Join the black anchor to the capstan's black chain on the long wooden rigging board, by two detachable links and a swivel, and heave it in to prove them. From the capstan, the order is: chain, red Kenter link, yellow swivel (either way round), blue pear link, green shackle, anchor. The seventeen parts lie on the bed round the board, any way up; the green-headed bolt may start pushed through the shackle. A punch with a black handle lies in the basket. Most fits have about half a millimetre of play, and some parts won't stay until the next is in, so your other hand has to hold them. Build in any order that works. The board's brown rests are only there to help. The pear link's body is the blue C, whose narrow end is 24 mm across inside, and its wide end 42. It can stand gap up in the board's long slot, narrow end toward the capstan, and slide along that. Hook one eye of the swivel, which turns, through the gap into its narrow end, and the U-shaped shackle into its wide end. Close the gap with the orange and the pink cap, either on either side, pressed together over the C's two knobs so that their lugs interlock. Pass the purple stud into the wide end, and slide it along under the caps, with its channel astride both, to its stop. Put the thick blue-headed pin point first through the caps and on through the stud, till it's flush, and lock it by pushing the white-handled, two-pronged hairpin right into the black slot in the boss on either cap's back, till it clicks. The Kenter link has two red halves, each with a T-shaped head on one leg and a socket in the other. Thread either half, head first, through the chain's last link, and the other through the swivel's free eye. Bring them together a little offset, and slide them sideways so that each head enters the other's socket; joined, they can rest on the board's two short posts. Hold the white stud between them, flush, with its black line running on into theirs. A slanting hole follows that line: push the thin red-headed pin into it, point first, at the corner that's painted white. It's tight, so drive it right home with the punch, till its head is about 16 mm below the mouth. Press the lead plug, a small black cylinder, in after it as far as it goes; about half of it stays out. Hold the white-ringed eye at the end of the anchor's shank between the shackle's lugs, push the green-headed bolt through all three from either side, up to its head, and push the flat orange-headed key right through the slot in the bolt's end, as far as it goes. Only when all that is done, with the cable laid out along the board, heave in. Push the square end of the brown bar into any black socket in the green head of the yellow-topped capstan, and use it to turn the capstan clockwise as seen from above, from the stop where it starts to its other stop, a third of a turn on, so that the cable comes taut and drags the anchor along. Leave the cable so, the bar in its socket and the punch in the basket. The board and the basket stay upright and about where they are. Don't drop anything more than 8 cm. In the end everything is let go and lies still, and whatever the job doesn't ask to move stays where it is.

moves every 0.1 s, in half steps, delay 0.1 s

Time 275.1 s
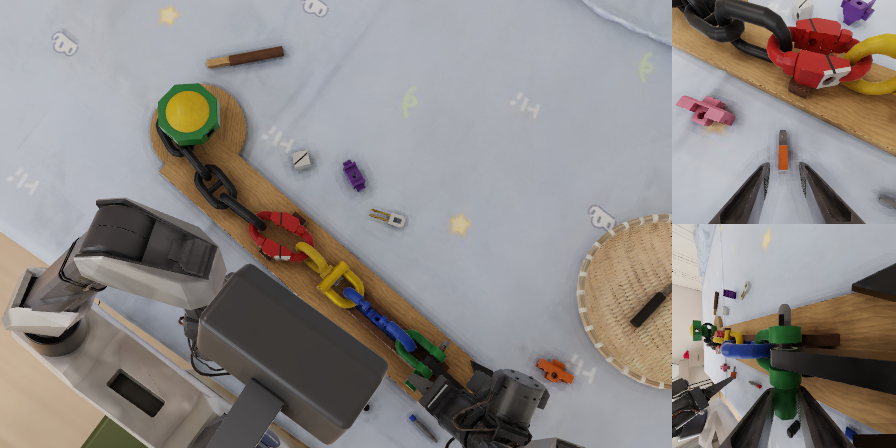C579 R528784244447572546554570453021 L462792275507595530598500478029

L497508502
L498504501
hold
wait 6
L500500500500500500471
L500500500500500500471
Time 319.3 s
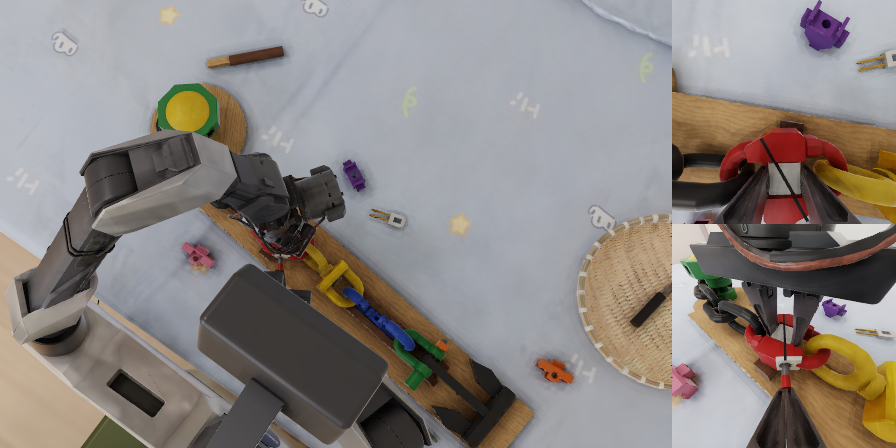C579 R477788286505573568600500493000 L478787301501600500586499448027

R498496484
R497496480
R497494482
R496494491
R496494495
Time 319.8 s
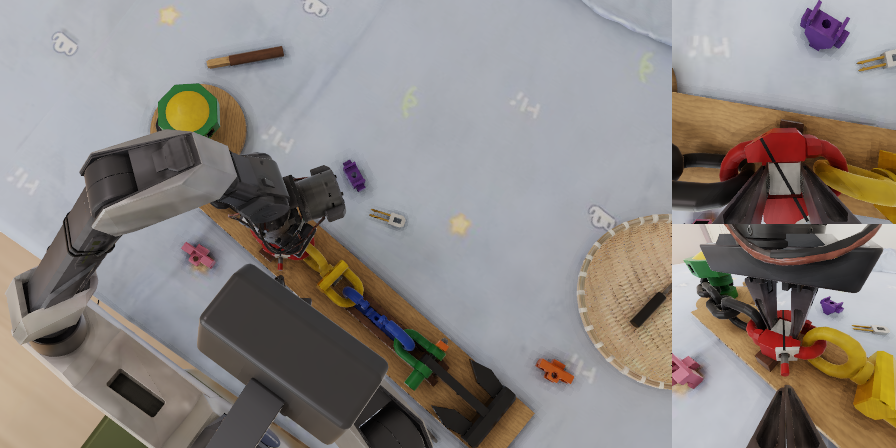C579 R477788284505573568600500493000 L478787301501600500586499448027

R498494497
R498496497
R498496497
R496496495
R498496497
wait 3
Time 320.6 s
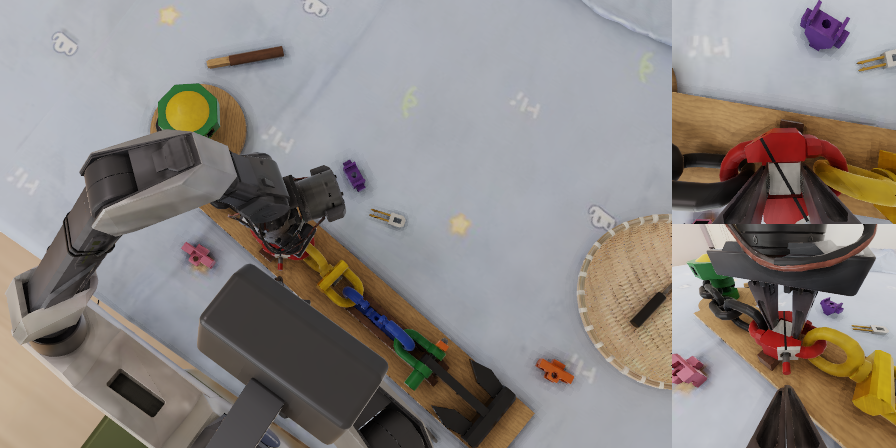C579 R477788283505573568600500493000 L478787301501600500586499448027

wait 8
R499502506
R501504512
R501506514
R504506512
R504506505
R502506503
R502506503
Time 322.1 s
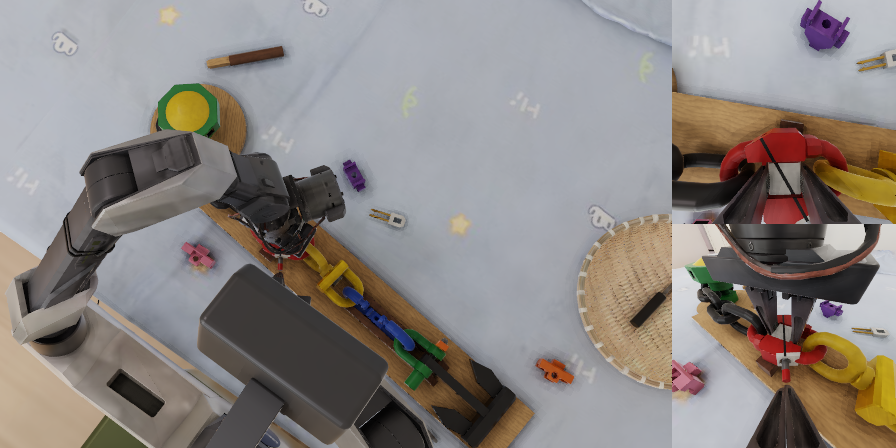C579 R477787285505572569600500493000 L478787301501600500586499448027

R501504502
R501506502
R500504503
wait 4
R501500504
R501500509
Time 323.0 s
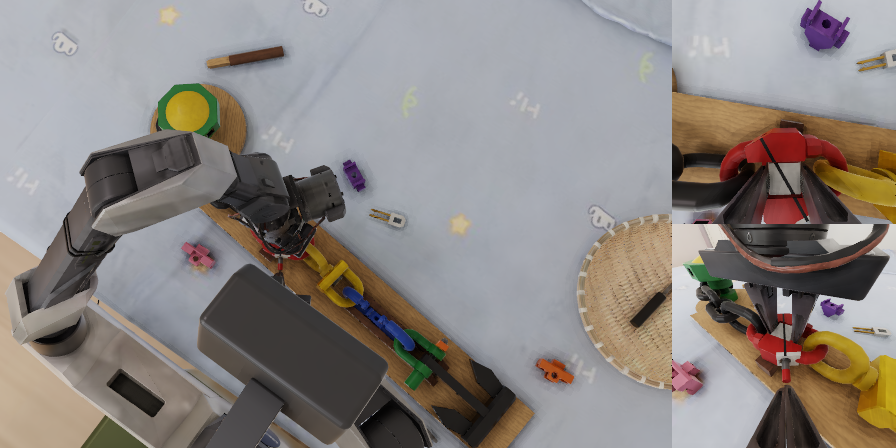C579 R477788285505573569600500493000 L478787301501600500586499448027

R503500510
R503500510
R500500510
R500498510 L498500497
R501496512 L498500497
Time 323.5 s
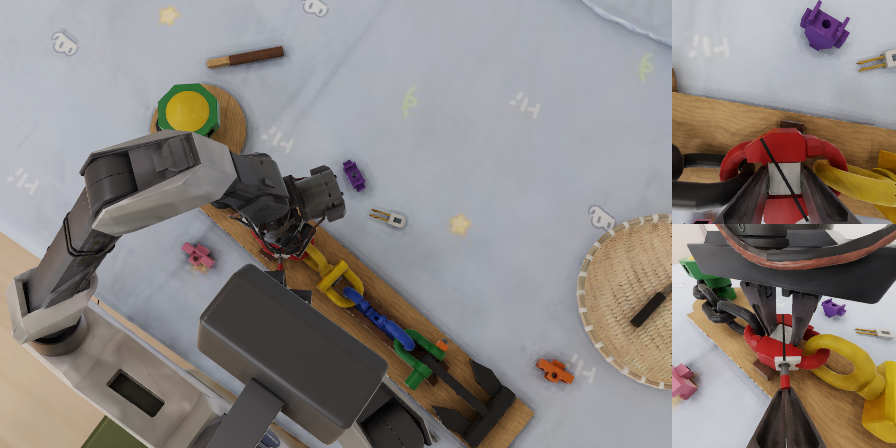C579 R477789287505573568600499493000 L478787301501600500586499448027

R501494514 L498500497
R502492516 L499500496
R500492517 L498500494
R501490519504502502500 L498500494
R501488519505504504500 L498500494
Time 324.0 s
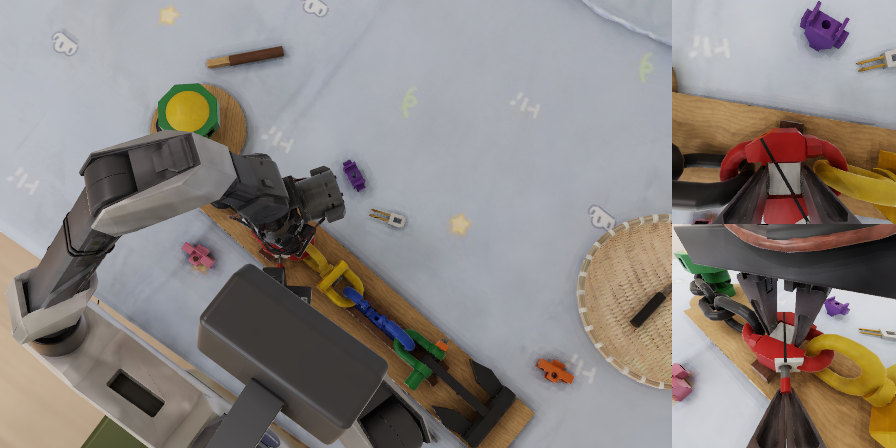C579 R477790288505575566600498495000 L478787301501600501586499448027

R501486522505504504500 L498500494
R502482523507504502500 L498500494
R504476526509506506500 L496502491497502502490
R504470529512506506500 L496502488494502502490
R505468531513508508500 L494502485494502502490
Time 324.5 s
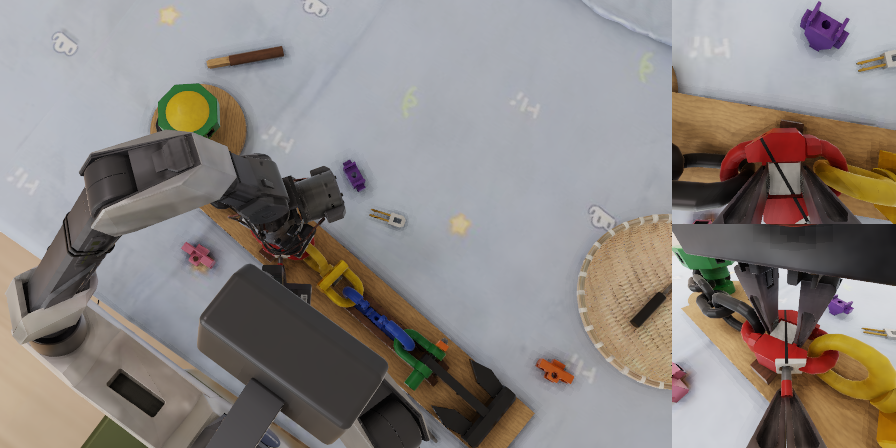C579 R477791288505575566600498496000 L478787301501600501586499448027

R506464532513510508500 L494502482492502503490
R506464532513510508500 L494502482492502503490
R506466532513508508500 L494502482492502503490
R504470522512508506500 L495502486494502502490
R501474512509506506500 L497500492497502502490
R500478503508504504500 L498500494
R498482497505504504500 L499500498498500501490
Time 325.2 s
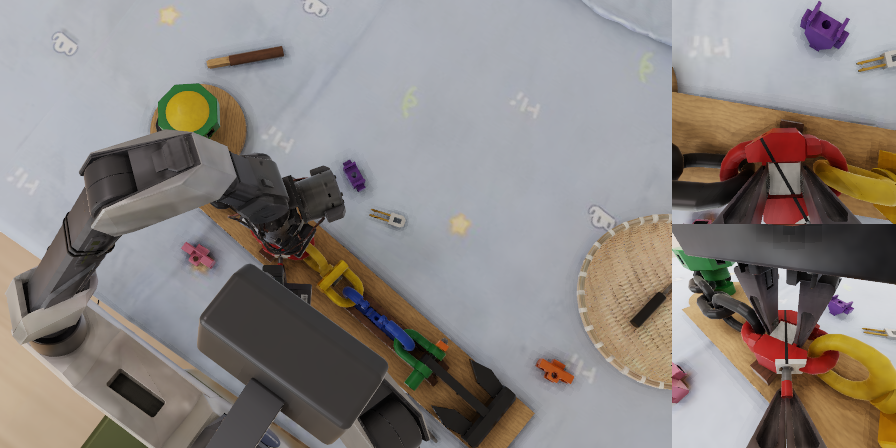C579 R477790288505574567600499495000 L478787301501600500586499449027

R497482490504504502500
R497484485
R497486485
R497490490
R499494488
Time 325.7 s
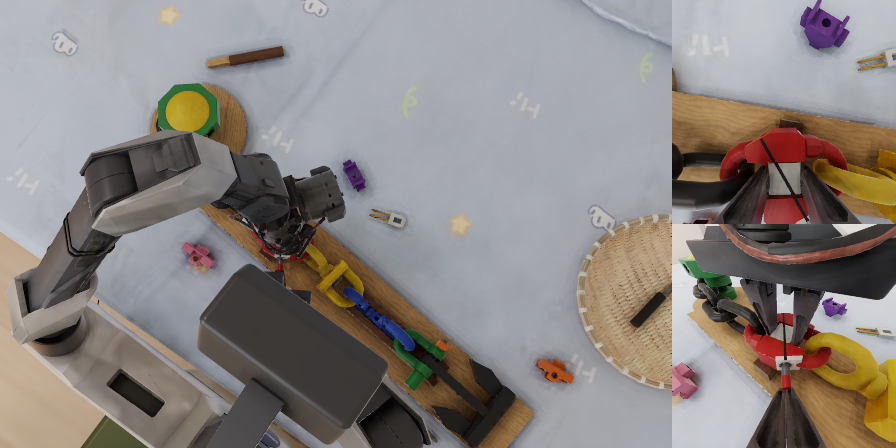C579 R477789286505573568600500493000 L478787301501600500586499449027

R497494485
R497494482
R495494484
R497494490
R498494494
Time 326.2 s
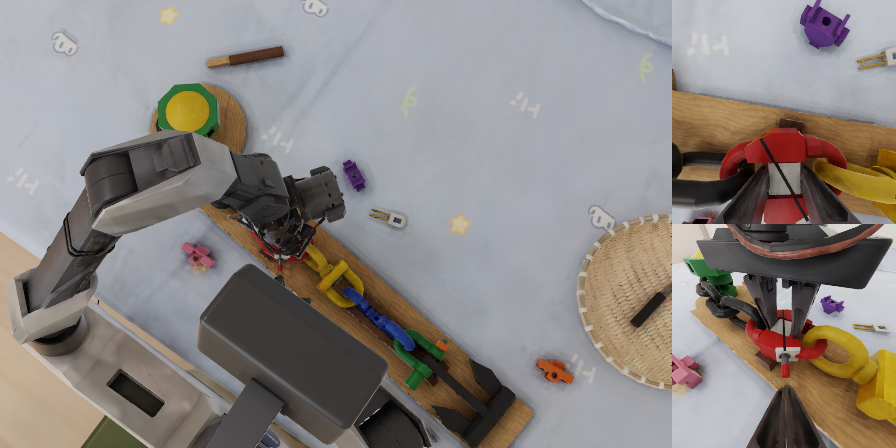C579 R477789283505573568600500493000 L478787301501600500586499448027

R499494496
R498494497
R498496497
R498496497
R499496498
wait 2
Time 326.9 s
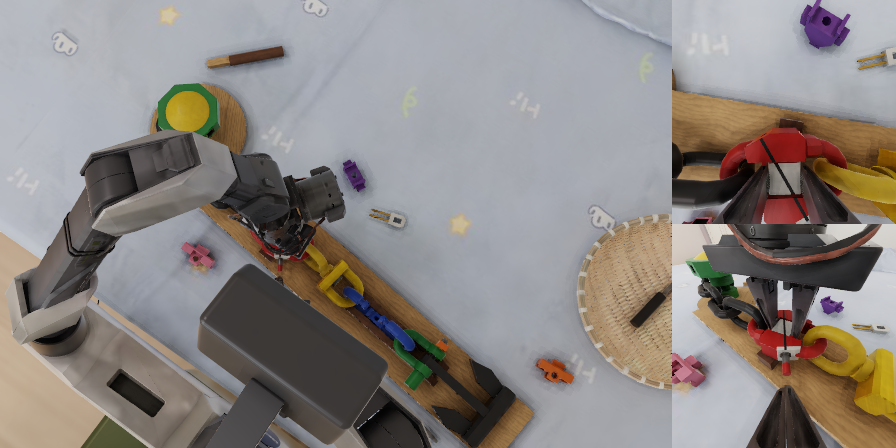C579 R476788283505573568600500493000 L478787301501600499586499448027

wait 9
R501502504
R503506510
R502508513
R504506512
R502506506
R501504504
R501504504
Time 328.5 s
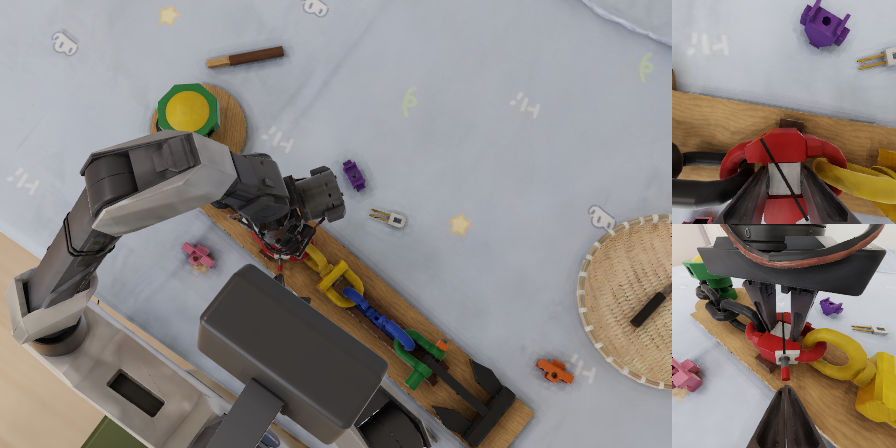C579 R477788284505573569600500492000 L478787301501600499586499448027

R501502504
R501504504
R502502503
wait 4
R499500506
R501500512
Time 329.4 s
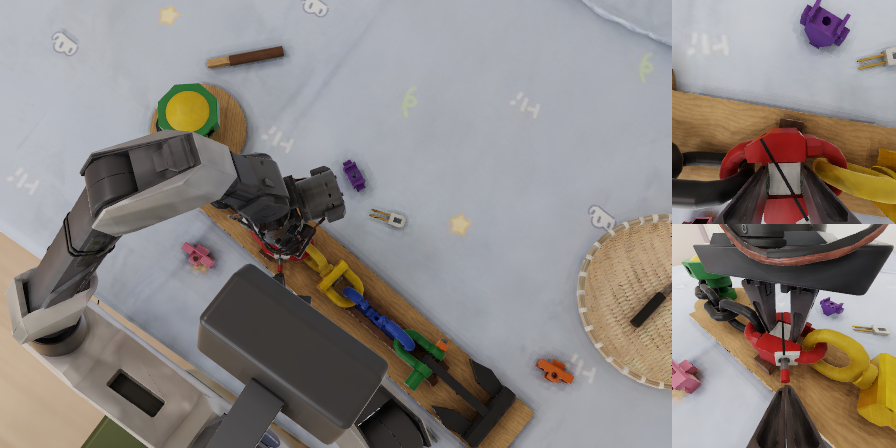C579 R477788285505573569600500492000 L478787301501600499586499448027

R501500512
R501502509
R500500510
R501498512
R501496512 L499500498
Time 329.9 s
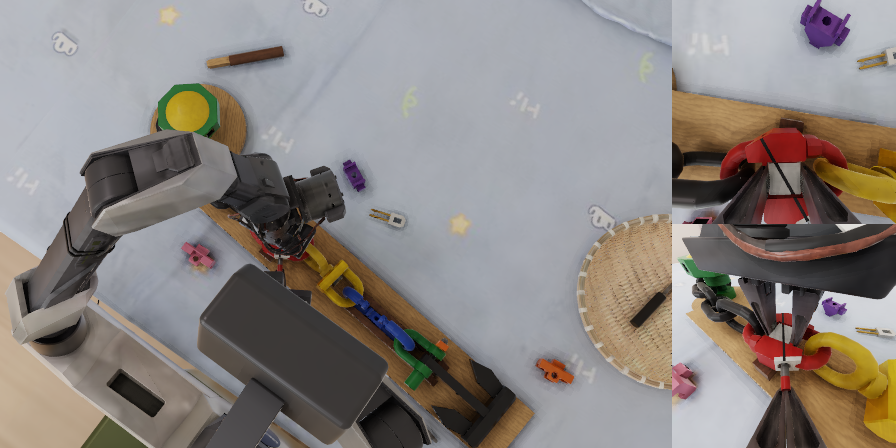C579 R477789287505574568600499493000 L478787301500600500586499448027

R502494513
R501492514
R502492516
R501490519 L500500497
R503488520
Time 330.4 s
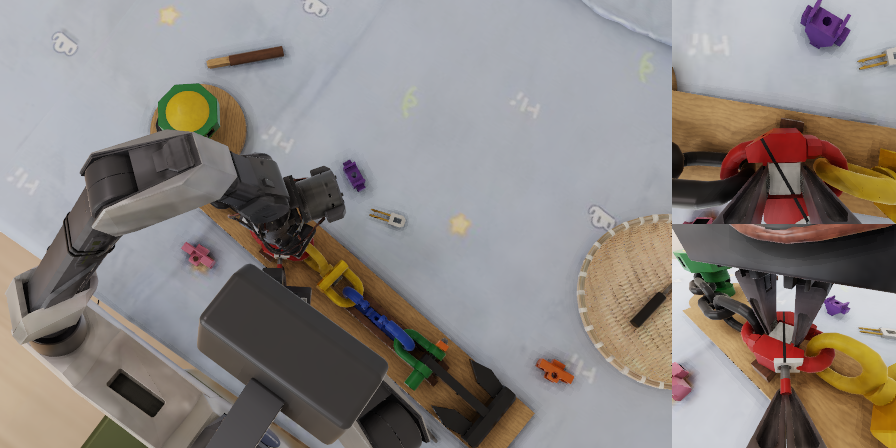C579 R477790288505575566600498494000 L478787301500600500586499448027

R502486523505504504500
R502484523507504502500 L499500496
R504478526508506504500 L499502491498502501490
R504472529510506507500 L497502490496502501490
R505468531512508506500 L497502485494502502490
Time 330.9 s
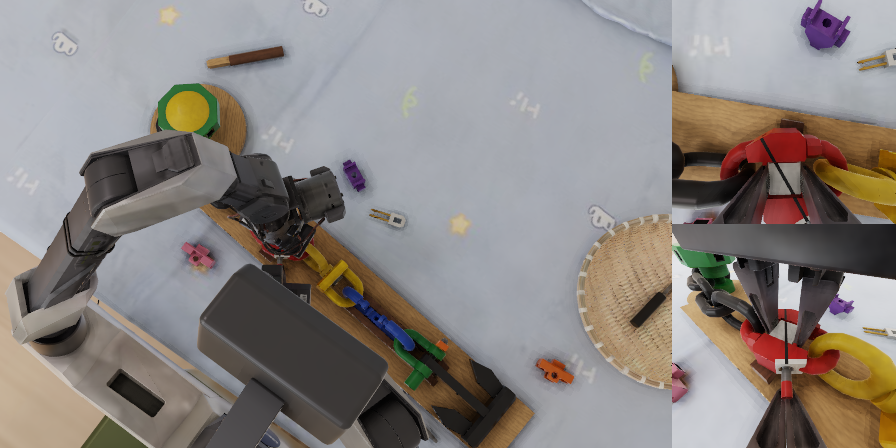C579 R477791288505575565600498495000 L478787301501600500586500449027

R506466532515510507500 L495502484494502502490
R508466531513510508500 L495502484494502502490
R508466531512508506500 L495502484494502502490
R505470521511506505500 L496502488494502502490
R503476510509506506500 L497502492497502502490
R501480504508504504500 L499500496498502501490
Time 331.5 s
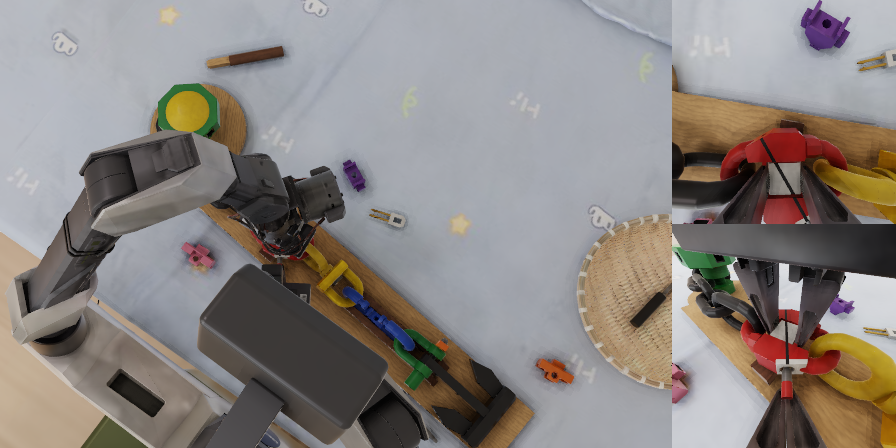C579 R477791289505575566600498495000 L478787301501600500586499449027

R499484496504502502500 L500500500500500500490
R499482488
R497484485
R497486485
R499490491
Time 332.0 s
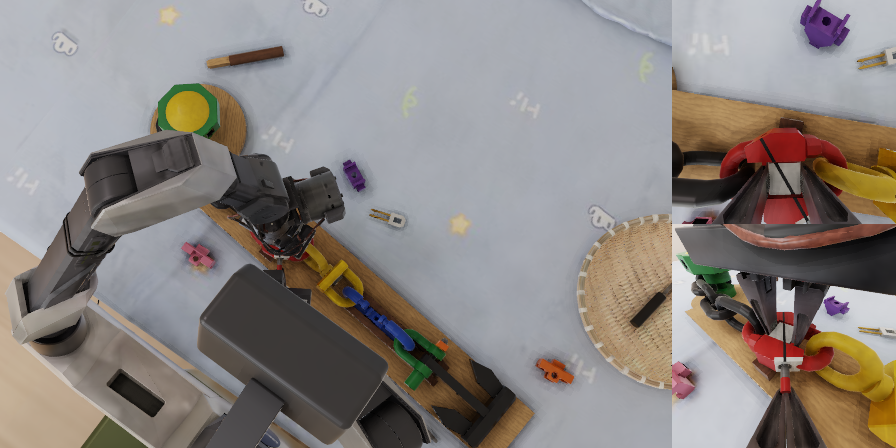C579 R477789287505574568600499494000 L478787301501600500586499448027

R499494488
R498496484
R497496480
R497496482
R499496488
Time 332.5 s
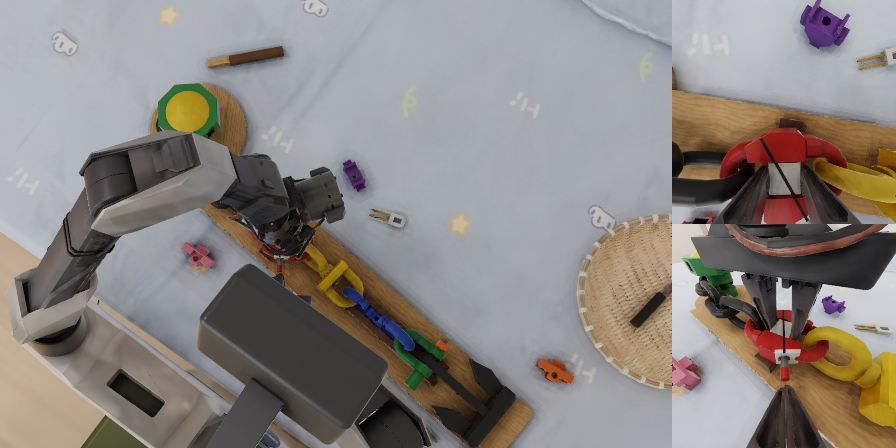C579 R477789284505573568600500494000 L478787301501600500586499448027

R498496494
R498496494
R498496497
R498496497
R498496497
R498496497
hold
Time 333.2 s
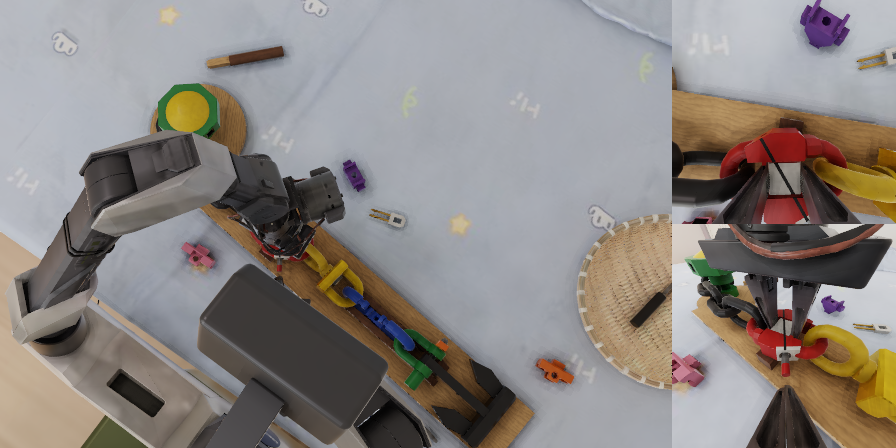C579 R476788283505573568600500494000 L478787301501600500586499448027

hold
hold
hold
L500498500
L500496500
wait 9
L500496500
hold
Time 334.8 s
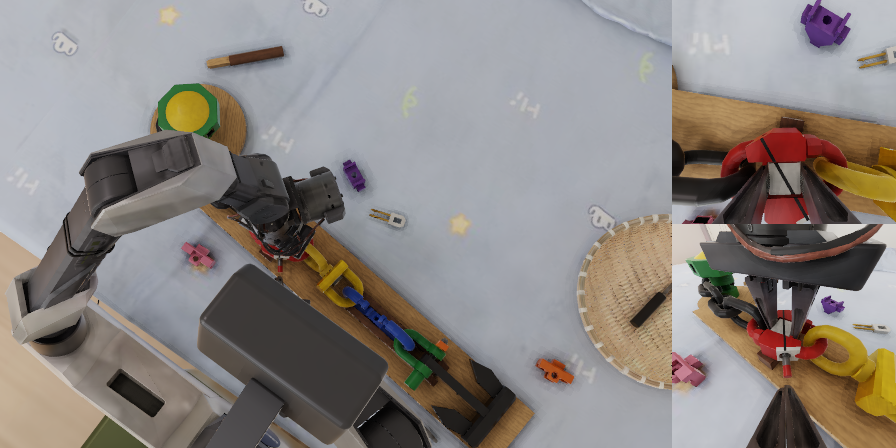C579 R476788283505573568600500493000 L477787300500600500586500448027

hold
hold
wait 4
R501496504
R501492509
R503492510
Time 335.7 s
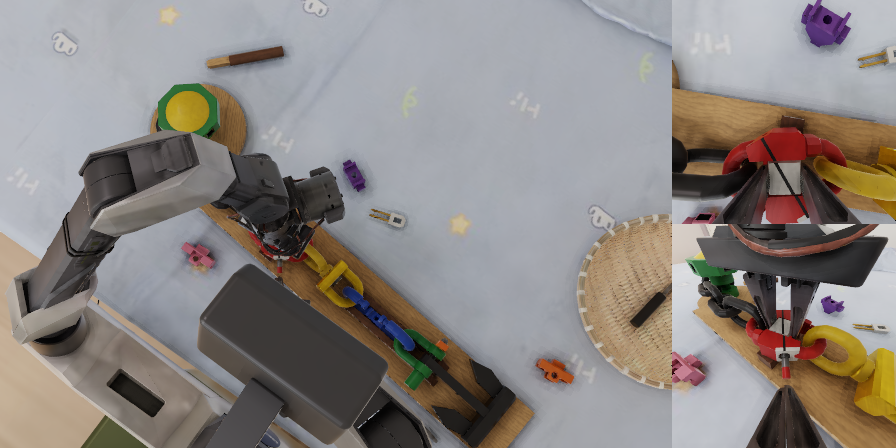C579 R477788283505574568600499494000 L477787300500600500586500448027

R502494513
R502500513
R503502515
R503502515
R502502516
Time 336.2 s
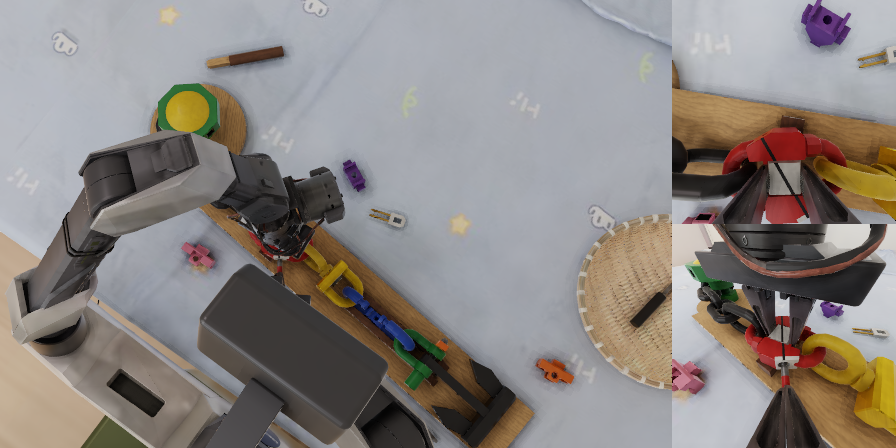C579 R477787285505573568600500493000 L477787300500600500586500448027

R502502516
R502504516
R503504515
R503504515
R503504515
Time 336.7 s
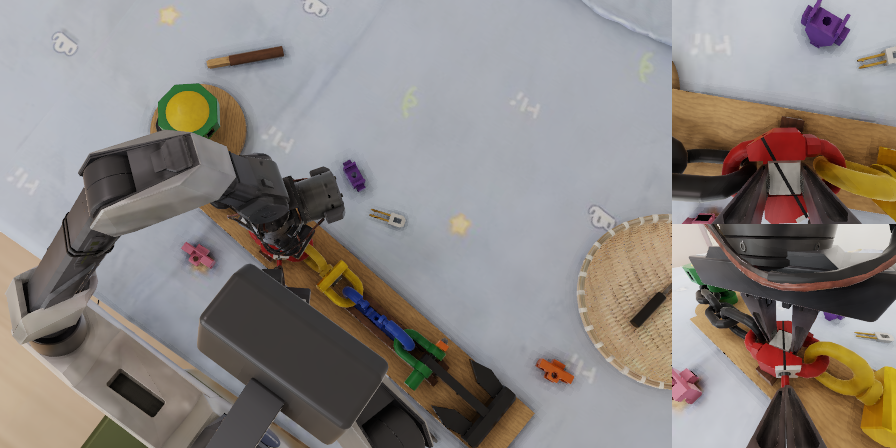C579 R477787288505573568600500493000 L477787300500600500586500448027

R502504516
R503506515
R503506510
R503504508
R503502508
